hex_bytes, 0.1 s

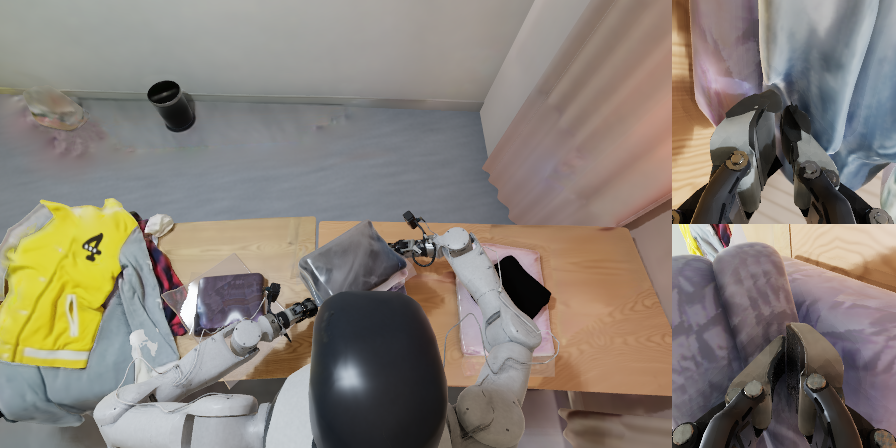R 154 1127 424, -89 44 10, 44 90 -6, 0. L -88 1132 240, 75 44 50, 36 -90 25, 0. Camera 1247, -1 91 42, 100 1 0

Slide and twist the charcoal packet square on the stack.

7A682679E804816805FFF84080282680674D843FFF
